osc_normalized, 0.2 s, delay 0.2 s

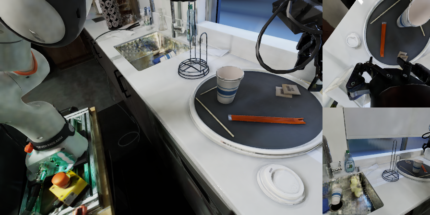R 692 -315 193, 1 0 -100, 59 80 0, 84. Camera 271 -492 464, 19 71 -68, 91 -39 -16

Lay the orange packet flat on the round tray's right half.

done
